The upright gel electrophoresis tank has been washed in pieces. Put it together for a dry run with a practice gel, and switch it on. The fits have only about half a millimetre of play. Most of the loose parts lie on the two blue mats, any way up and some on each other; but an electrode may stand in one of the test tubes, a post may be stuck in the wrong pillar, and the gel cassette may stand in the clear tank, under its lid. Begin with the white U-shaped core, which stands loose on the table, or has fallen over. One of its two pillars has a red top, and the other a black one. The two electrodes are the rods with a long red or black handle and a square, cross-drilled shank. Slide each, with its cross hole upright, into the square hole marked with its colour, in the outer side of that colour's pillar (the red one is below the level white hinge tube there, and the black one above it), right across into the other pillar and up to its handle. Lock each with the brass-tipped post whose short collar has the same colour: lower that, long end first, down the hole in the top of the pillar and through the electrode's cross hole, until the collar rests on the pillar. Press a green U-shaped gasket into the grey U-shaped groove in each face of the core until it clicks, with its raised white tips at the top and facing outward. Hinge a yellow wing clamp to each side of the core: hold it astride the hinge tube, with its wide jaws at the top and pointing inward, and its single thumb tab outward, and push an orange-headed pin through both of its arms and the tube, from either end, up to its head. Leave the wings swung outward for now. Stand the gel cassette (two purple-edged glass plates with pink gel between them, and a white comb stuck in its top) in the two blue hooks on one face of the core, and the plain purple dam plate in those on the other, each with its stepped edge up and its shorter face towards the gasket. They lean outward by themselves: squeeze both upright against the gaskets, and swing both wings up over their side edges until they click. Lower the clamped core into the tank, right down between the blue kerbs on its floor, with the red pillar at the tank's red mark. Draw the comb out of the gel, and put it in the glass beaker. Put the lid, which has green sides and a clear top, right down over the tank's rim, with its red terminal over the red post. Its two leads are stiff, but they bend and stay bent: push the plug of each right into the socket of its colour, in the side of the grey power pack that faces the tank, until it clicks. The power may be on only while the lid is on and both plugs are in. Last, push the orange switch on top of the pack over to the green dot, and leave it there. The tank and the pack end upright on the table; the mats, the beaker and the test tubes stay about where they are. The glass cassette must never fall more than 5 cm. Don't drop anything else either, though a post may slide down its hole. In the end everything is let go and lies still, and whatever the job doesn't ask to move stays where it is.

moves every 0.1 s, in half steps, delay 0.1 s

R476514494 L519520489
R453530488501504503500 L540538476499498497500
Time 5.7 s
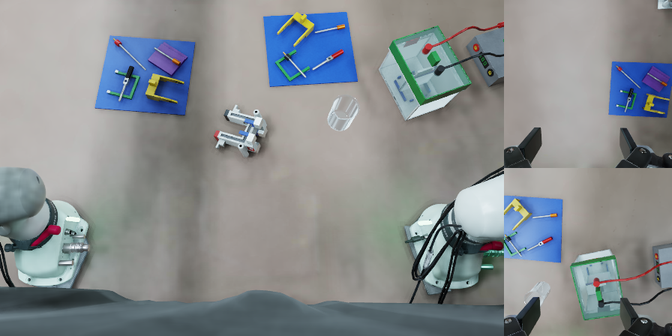C572 R615685435495599489599506514087e632620323 L370668434496600497600504495088e372616317

R429544485501504503500 L559556464
R434538484501506503500 L556548462
R428538479501506506500 L561548454502496494500
R426538478501508506500 L563546448503496492500
R419540474502508508500 L565550444503494492500
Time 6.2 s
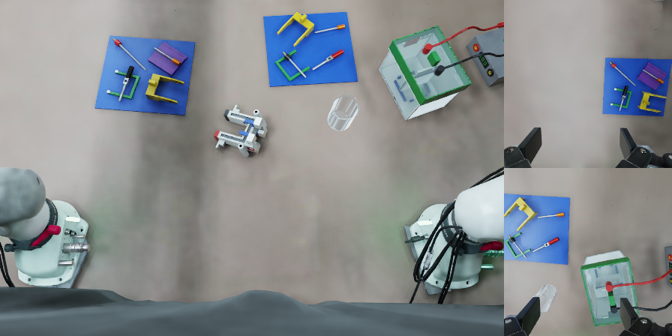C572 R605692434495599489599506513087e631620323 L379677431497600495600503494088e373616315

R433532475502508508500 L553540451503494495500
R431532474502508508500 L554544449503494495500
R429532473502508508500 L559546450502494494500
R421536471502508508500 L565554447503494492500
R435528472501506506500 L554542454502494494500
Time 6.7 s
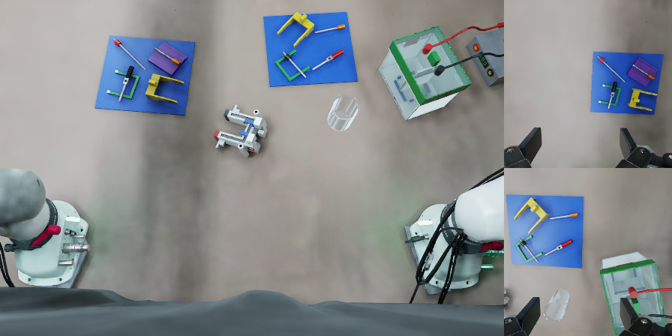C572 R593700431493599489599508510087e629620323 L389686424500600494600500496088e374615309

R432530473501508506500 L555544452503494495500
R429532473500508507500 L559546450504494493500
R419538474502508508500 L565550447503494492500
R433532478500508507500 L552540453502496494500
R430534479500508507500 L553542451502496494500
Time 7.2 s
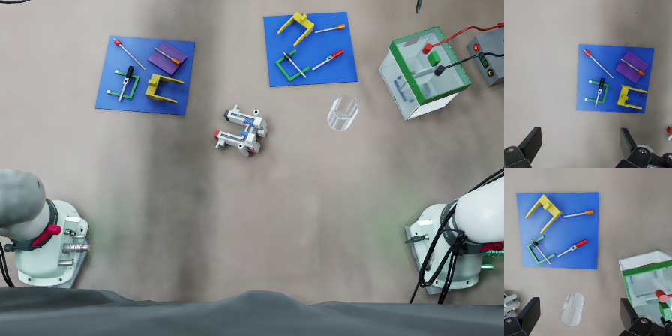C572 R581707427491599490599510508087e627620322 L399696418502600494600497497088e376614304

R428536479500508507500 L556544453504494493500
R420542479500508507500 L563550450504494493500
R433536483500508507500 L551540454503494495500
R434536484500508507500 L552540453503494495500
R434534484500508507500 L555542452502494494500
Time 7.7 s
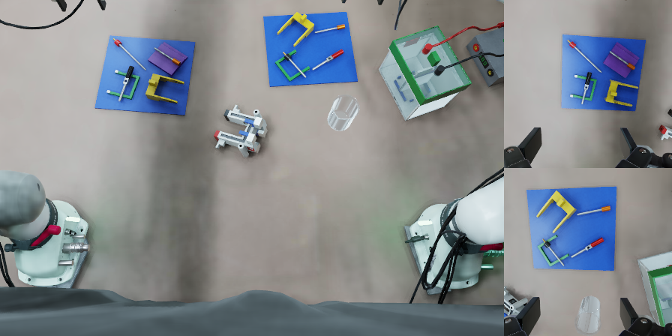C572 R569715424489599491599512505087e625620323 L409706412505600493600495498088e377614302

R430536483500508507500 L561548449503494492500
R440528485498506506500 L550538456502494494500
R440528485498506506500 L550538456503494495500
R444526487498508506500 L548534459503494495500
R445524489500508507500 L547534461504494493500
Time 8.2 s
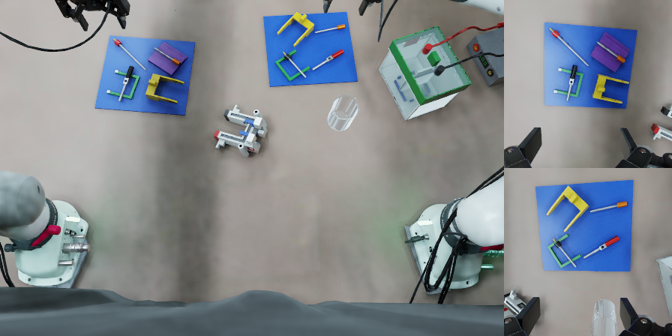C572 R559721422487599491599513503087e622621325 L419715406507599492600493499088e378614301

R453522488500506507500 L540528464503494495500
R466512490498506506500 L533522467503494495500
R478506493498504506500 L528516471503494495500
R486500496500504504500 L525512476503494495500
R488496497500504504500 L521510478502494497500
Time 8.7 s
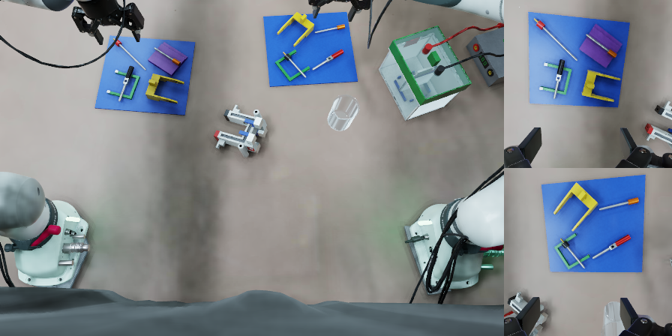C572 R554724421486599492599514502087e621622326 L426722401509599493600491500088e378614300

R488496497500504504500 L520506480502496497500
R489498495500504504500 L519506481
R491498496 L519506481502496497500
R495498497 L519508481502494497500
R498498496 L517506485502494497500
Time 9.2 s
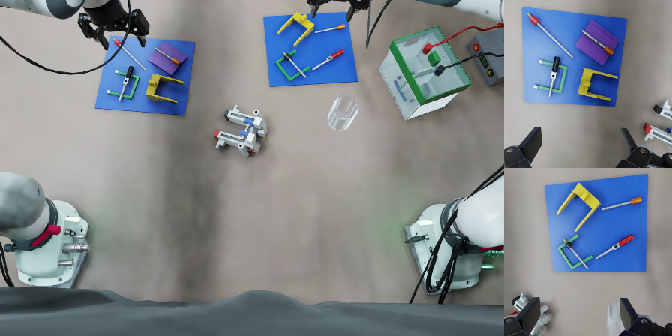C572 R553724421484598492599516501087e621622326 L428724399510599493600490500088e379614300

L513502487502496497500
L511498490
L508496491
L508496491
L508496491
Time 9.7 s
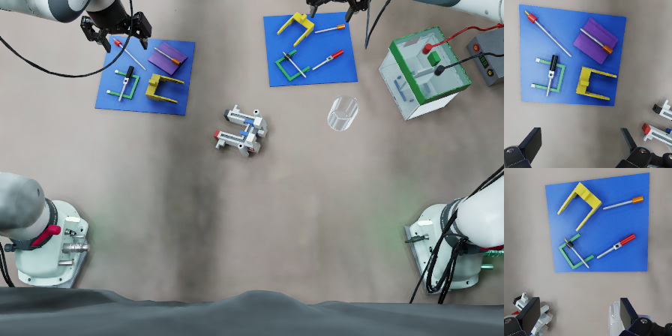C572 R552724420484598492599516500087e620622326 L429725399510599493600490501088e379614300

L505496492
L502494494
L499494494
L498494496
L497496498
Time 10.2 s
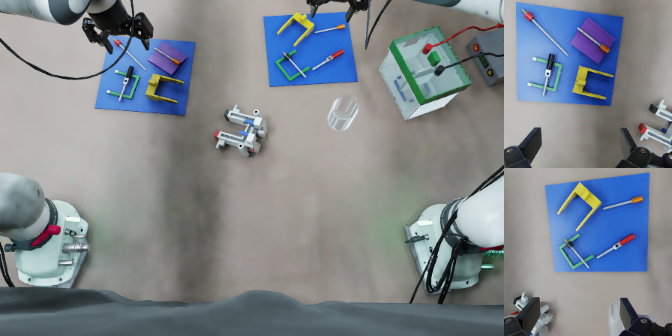C572 R552724420484598492599516500087e621622326 L430725398511599494599489502088e379614299

hold
hold
hold
hold
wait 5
R506512506502486504460 L518514498504514493460
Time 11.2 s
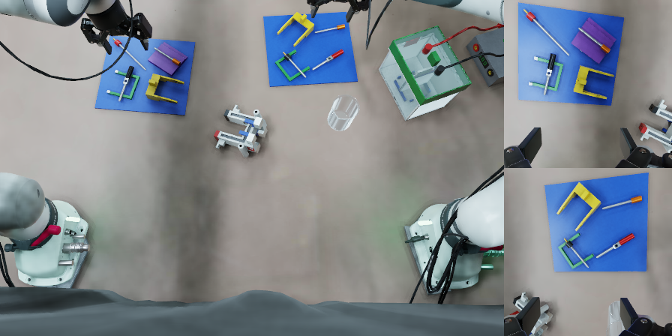C572 R553724420484598492599516500087e621622326 L430724397511599494599489502088e379614298

R512524510506470506460 L536526492509528487460
R517536514508456510460 L549538487514540483460
R522542517510452511460 L552544482515546484466
R524546518511450512473 L552546479516550482484
R523546520511448512485 L552544482516550482490
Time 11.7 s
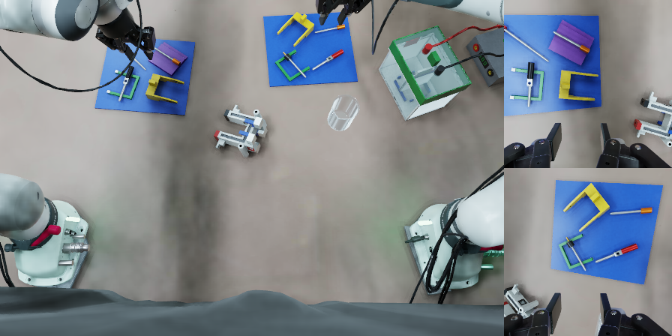C572 R555728421481598493596520520040e621622326 L437729396519598498597481484043e378614297

R520548520511448512500 L553544484516550482500
R517548521511448512500 L554546487516550482500
R515548521511446512500 L556546486516552482500
R515548521510446511500 L556548486516552482500
R512548522510446511500 L556548486516552482500
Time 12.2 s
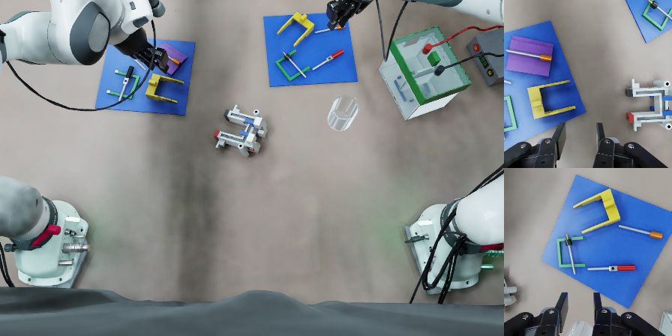C572 R560735424476597493583524550031e622622328 L447736392531595502585473454038e379614299

R512548522510446514500 L556548486516552482500
R510548521510446514500 L558548488516550482500
R512548522510448514500 L558550488518550483500
R510546521510448514500 L560550489518550483500
R510546521510448514500 L561550487518552483500
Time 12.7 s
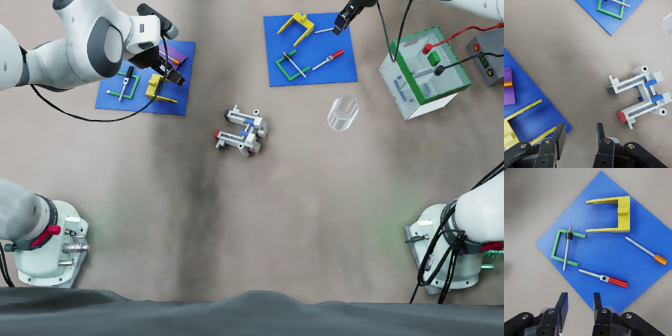C572 R564742426473596491561524576031e623625333 L457743388543590501564470429038e381615306

R510546521510446514500 L563548491518552483500
R509546523512446515500 L566544493517552480500
R507546526512446515500 L572544496517550480500
R506544528511446516500 L573546497517550480500
R505544529509448515500 L575546494517550480500
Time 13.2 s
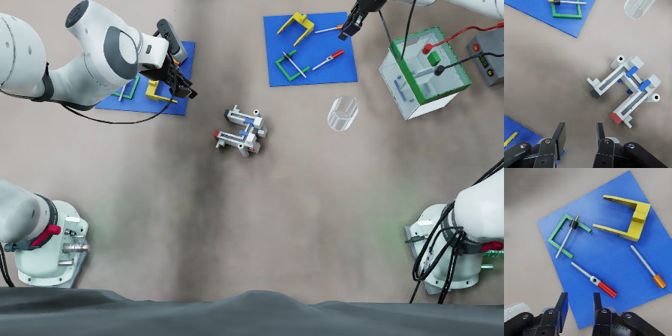C572 R568750428470595489532521593031e625627338 L466751384552585496536474410038e385617315

R504542531511448516500 L576546492517552480500
R504542531511448516500 L579546489517552478500
R502542530511446516500 L580544487515552476500
R504544531508446517500 L580544487515552476500
R504544531508446517500 L579544489515550476500
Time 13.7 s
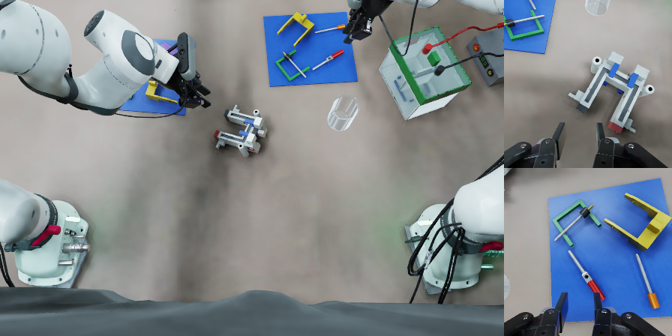C572 R572757430467593486499515599031e627631344 L476759381559580489504483402038e391621326

R505544529508446517500 L580542490515550476500
R506542528507446514500 L578542491514548475500
R504530524504460512500 L563530495510536480500
R505526522503462509500 L554526497508532481500
R506522520505466508500 L549522498509530482500
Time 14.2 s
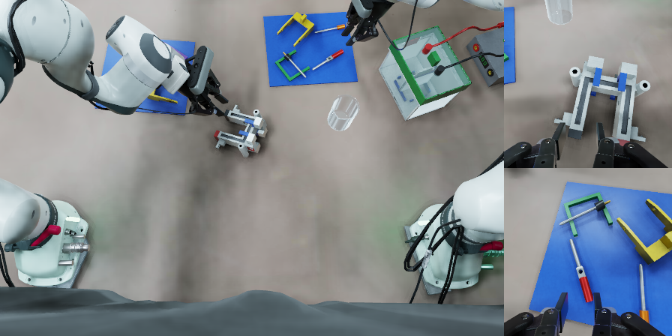C572 R574764433464592482472508596031e629636351 L486766378562575479477492403038e396627336

R507520519503466507500 L545518496508530484500
R506520516503470507500 L541516496507526485500
R505516515501476506500 L533512497503520488500
R505516515501476506500 L524508499501516491500
R507518514502474504500 L517504499500512493500
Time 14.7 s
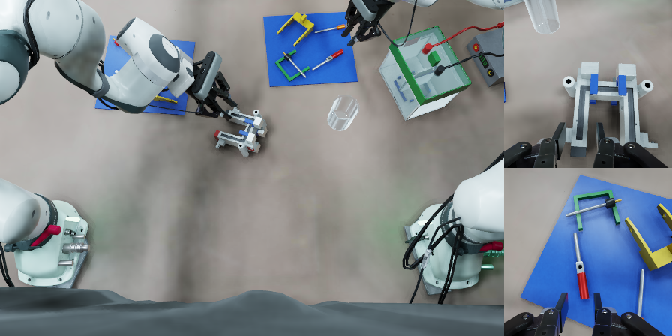C572 R575767435464591480458503591031e630639354 L491769378564573475465499406038e398631341

R507518514502472504500 L513502501500510493500
R509520515501472506500 L512500500500510496500
R507520514501474506500 L510500499500508496500
R506516516500480504500 L509502501500508496500
R503512514500486504500 L504504500499506497500
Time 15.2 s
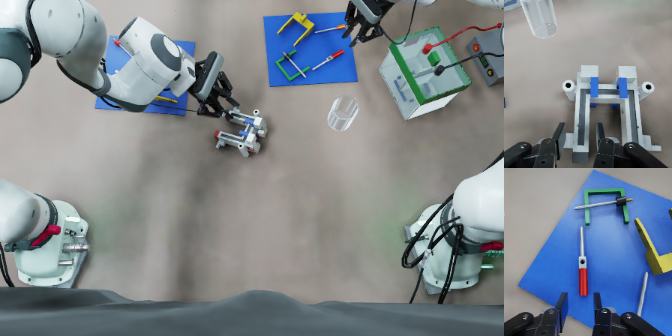C572 R577770435465591478448500585031e631641356 L493769378565571474462500407038e398632342

R502506511498488503500 L502504501
R501504510499490502500
R502502508499490502500
R502502508497492501500
R502504508499494502500 L499498497
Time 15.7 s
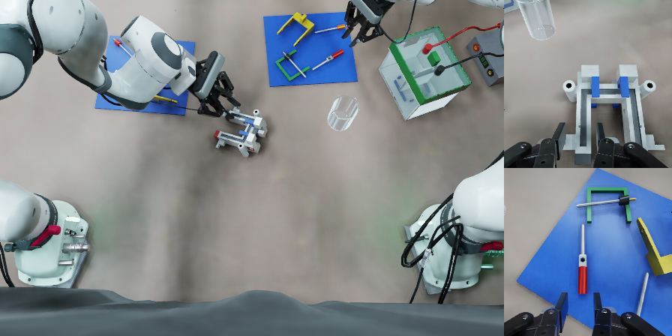C572 R577770436465591477445500583031e632642357 L493770378565570472460500408038e398633344

R502506508
R500506504
hold
hold
R498496496
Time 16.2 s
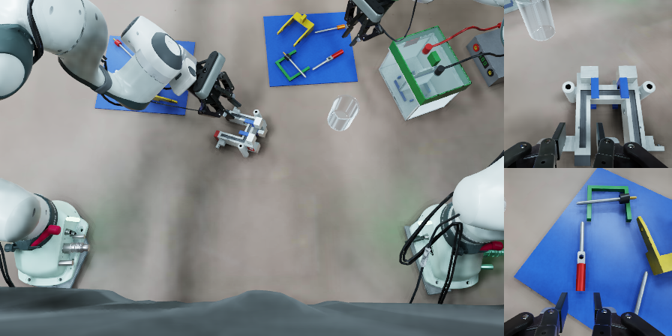C572 R577771437465590476443500582031e633644359 L493770378565570472460500408038e398633344

R499496497
R501496498
R503496499
R504496498
R504496498
R504496498
R504496498
R495518490497500501500 L512508493
R489534484 L522516488
R484548480496500502500 L529524485
R481556481 L534528484502498501500
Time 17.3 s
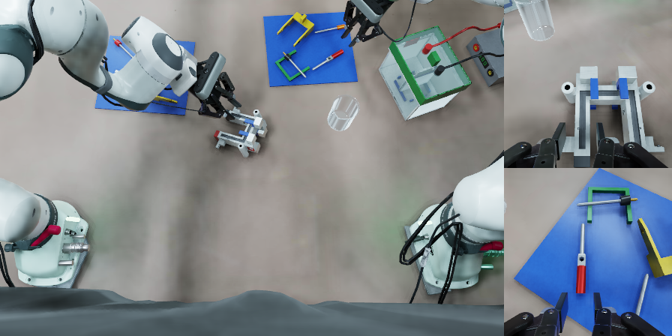C572 R576772436465590475443500582031e633645359 L494770377565571472460500408038e399633344

R483548489 L531526489
R482544495 L532526495
R482538498 L533526500498494496500
R484534499 L535524501498494496500
R484532499 L534524503499494494500
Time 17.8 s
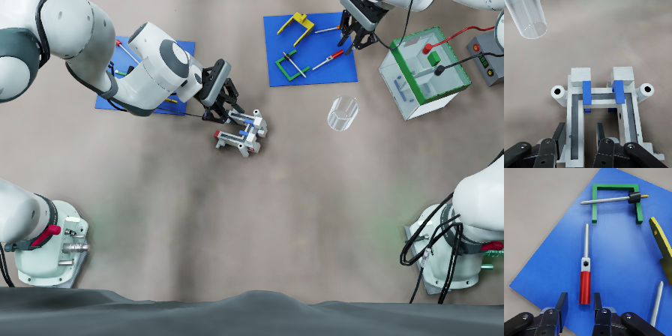C572 R575778433465590473442502582031e632647361 L496773374563572472458500409038e401635344

R487530499 L535524501499494494500
R488528500 L535524501499494494500
R488526500 L535526501499494494500
R490522501 L532522502500496496500
R490520501 L529520502500496496500
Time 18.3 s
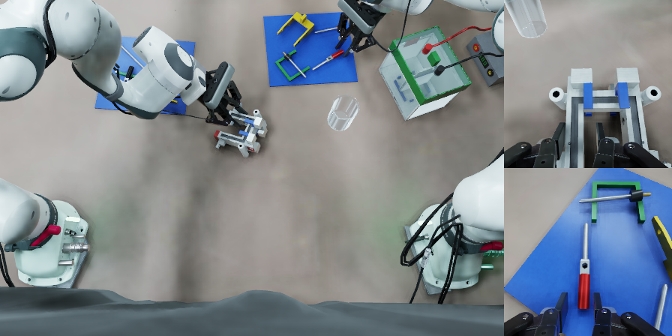C572 R574780433465590473442502582031e632648362 L498775373563572472459500409038e402637346

R492518502 L526514505500496496500
R492518502 L523512505500496496500
R493516500 L521510504499494494500
R493510500 L521510504499494494500
R496504500 L517512504
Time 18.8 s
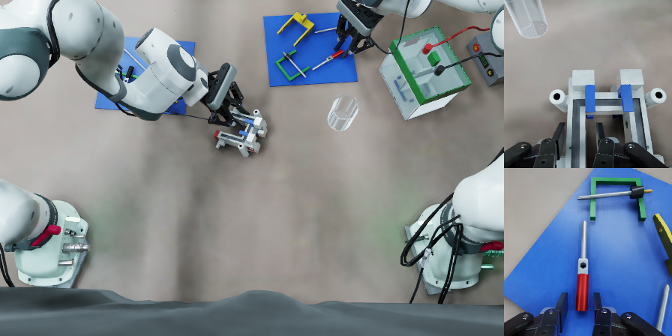C572 R573782433465590474442501582031e632649362 L500776373564572472460500408038e403638346

R497498501 L512510503
R497498501 L508506503
R497498501 L503500502
R497498501
L497494501
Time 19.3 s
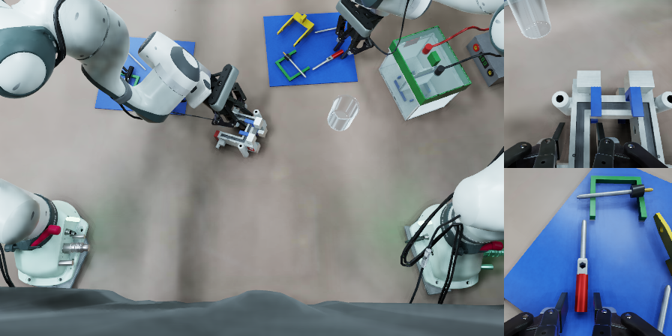C572 R573783433464590475442500582031e632649363 L502778374566570473461500408038e404640348

L497496498
L497496498
L497496498
L497496498
L496496500
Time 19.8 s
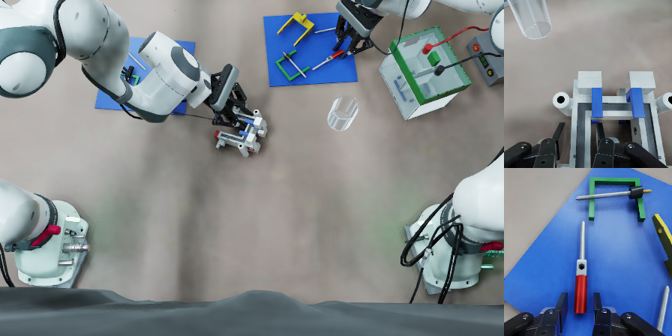C572 R572783433464590475443500582031e632649363 L502778374566570473462501408038e404640348

L496496500
L496496500
L496496500
L496496500
L494496498
L494498498
L495500497
L495500497
L495500497
hold
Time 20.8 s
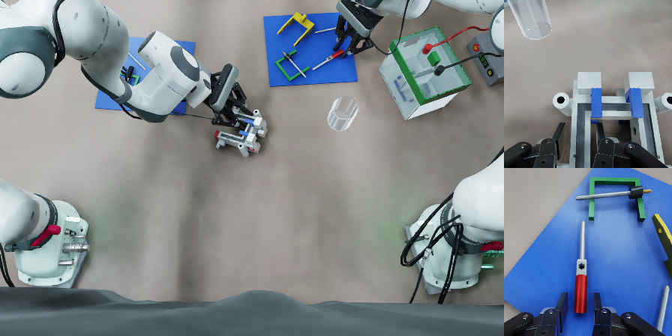C572 R573783433464590475443500582031e632649363 L502777374566571473461501408038e404639348

hold
hold
hold
R498498499499500502468 L502500501500500500461
R500498500499500502468 L502500501500502500461
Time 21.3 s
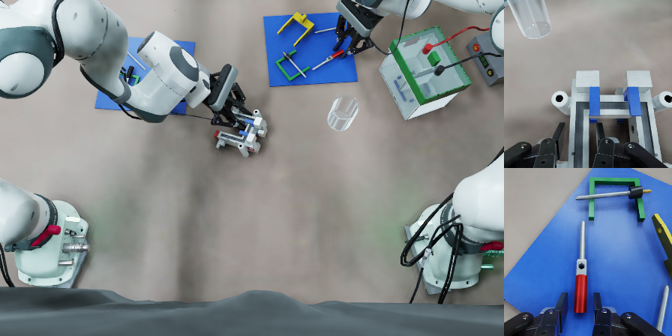C572 R573783433464590475443500582031e632649363 L501777374565571473461501408038e404639348

R500500500499500502468 L502500501500502500462
R501500498500500500483 L502500501500502500479
R499500497500500500486 L502500501500502500479
R499500497500500500486 L502500501500502500479
R499500497500500500486
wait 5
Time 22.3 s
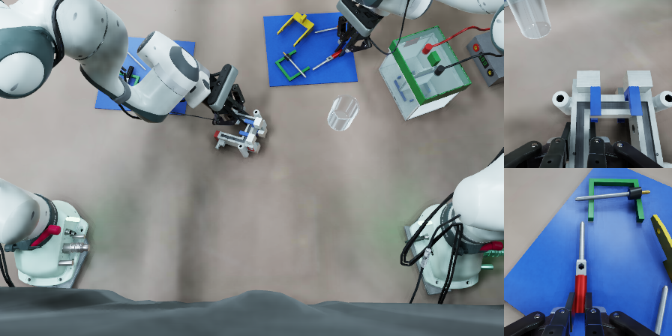C572 R572782433463589475443500582014e632649363 L501777374565571473461501408021e404639348

hold
hold
hold
hold
hold
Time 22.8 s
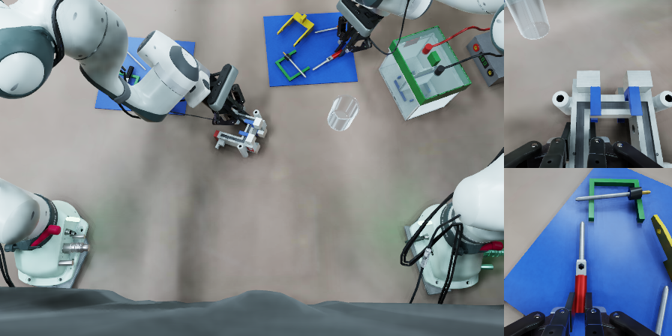C572 R572782433463589475443500582014e632649363 L501777374565571473460501408021e404639348

hold
L502490501
L502480501
L501472498488488507490
L503466495480476513490
L503464492473468516490
L501466487469464518490
L499472483468462520490
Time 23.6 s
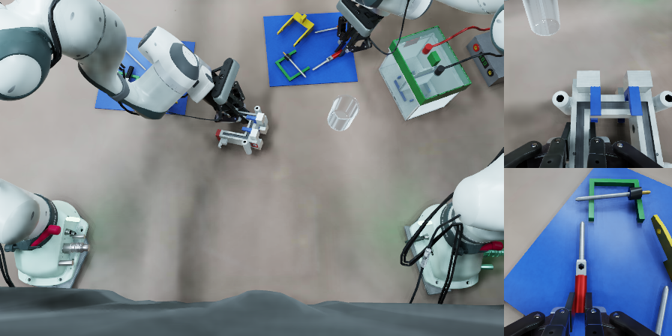C572 R572782433463589475443500582014e632649363 L502774375564571473471490405021e403638346

L496478481468462520490
L493480481468462520490
L490482482470462521490
L490480482470460521490
L492478483470460521490
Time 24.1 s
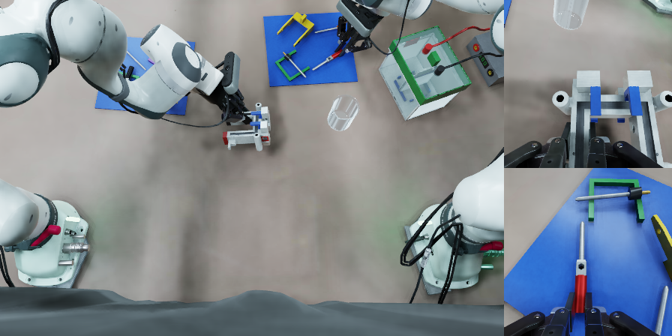C572 R572782433463589475443500582014e632649363 L503772373563573473497467406021e404636343

L492476483471458522490
L493476486471458522490
L493476486473458520490
L492478487474458521490
L489480488474458521490
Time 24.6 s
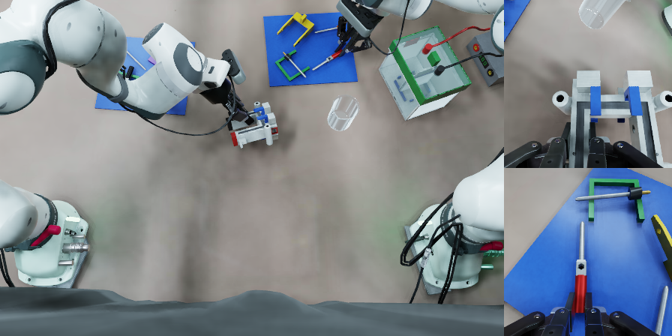C572 R572782433463589475443500582014e632649363 L504769372561575473525449418021e405633340

L489482488474458521490
L490482489475456520490
L490482489475456520490
L492482487475456520490
L492482487475456520490
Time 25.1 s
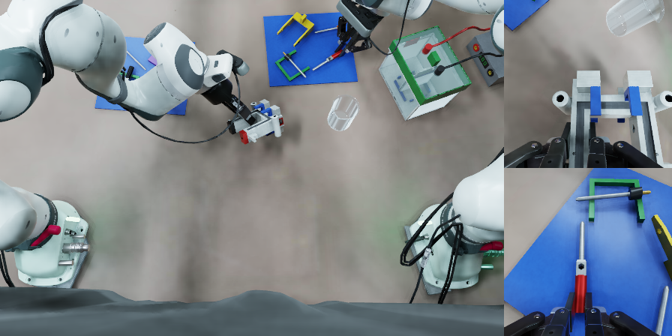C572 R572782433463589475443500582014e632649363 L504767370559577474552440439021e405632336

L492482490476456518490
L492482490478456519490
L492482490478456519490
L492482490478456519490
L492482490476456518490
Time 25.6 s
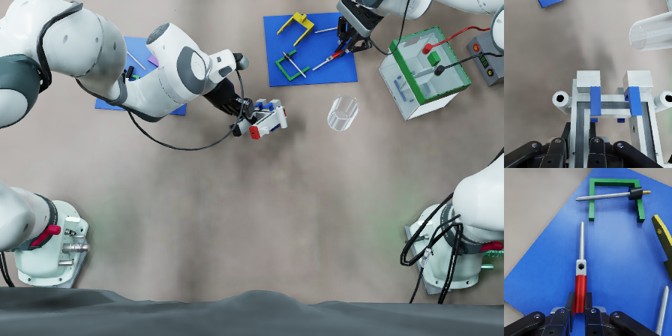C572 R572782433463589475443500582014e632649363 L505765369557579475572438468021e405630333

L491482492477454516490
L491484492477454516490
L489484491479454517490
L489484491479454517490
L491484492479454517490
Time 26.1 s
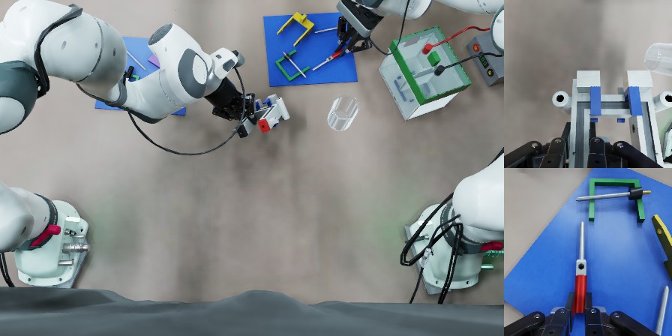C572 R572782433463589475443500582014e632649363 L505764367555580477583444501021e406629331

L491484492480454516490
L491486492480454516490
L491486492480454516490
L491488492480454516490
L493488493480452516490
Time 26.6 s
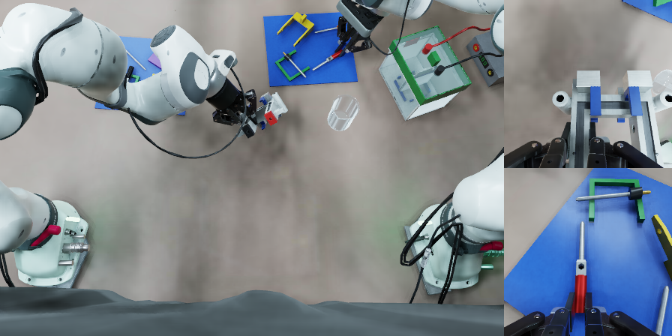C572 R572782433463589475443500582014e632649363 L505763366553582479583455534021e406628328

L493488493481452514490
L493490493481452514490
L491490492481452514490
L491490492480452513490
L491492492481452511490
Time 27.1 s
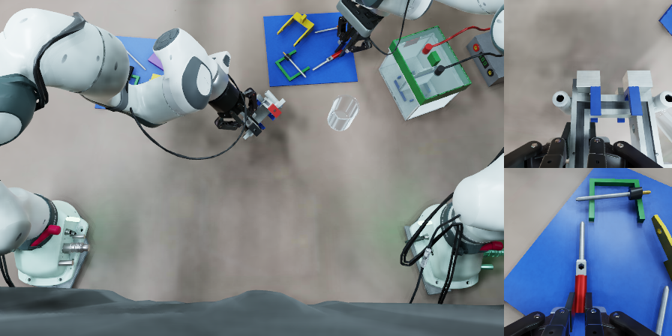C572 R572782433463589475443500582014e632649363 L505763364552583481571471564021e407628327

L491492492482452512490
L493494493482452512490
L493496493481452511490
L493498493481452511490
L493504493481450511490
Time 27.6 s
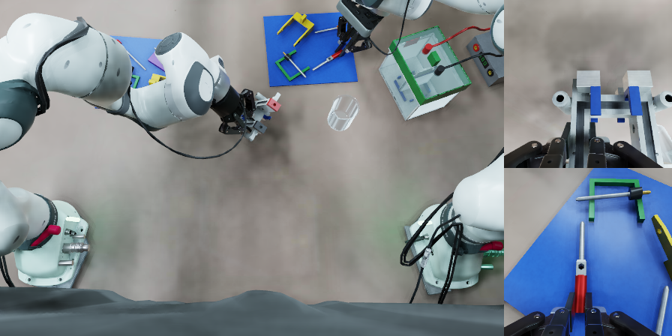C572 R572782433463589475443500582014e632649363 L506764363550585483550488586021e408628325

L493508493481450511490
L493512496487462508490
L495516497494474506490
L497518501498484503490
L498520503502488501490
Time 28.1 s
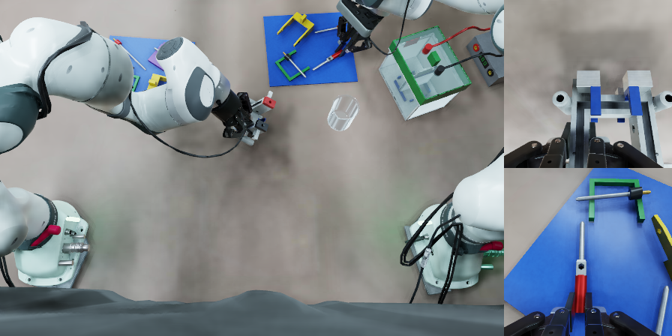C572 R573782433463589475443500582014e632649363 L505765361549586484530501595021e408628324

L500524504503490499490
L502520504503492499490
L503516502504494498490
L506510502504496498490
L508506503504496498490
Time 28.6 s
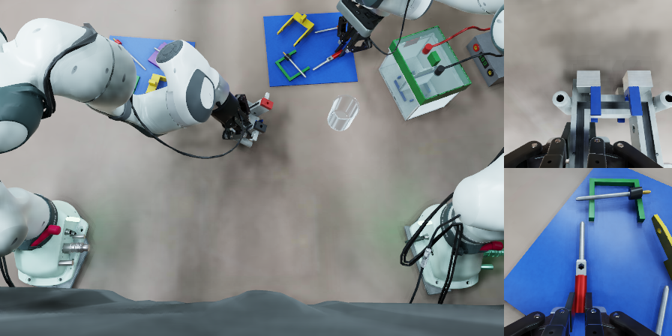C572 R573782433463589475443500582014e632649363 L504768361548586484527502596021e409628325

L508506503506498499490
L508506503506498499490
L506506502
L506504502
L503504502
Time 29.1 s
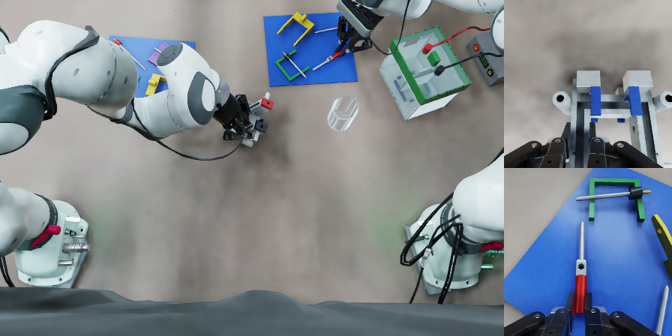C572 R573782433463589475443500582014e632649363 L504768361549586487526500597021e410629325

L502504504
L502504504
L501504503
hold
hold
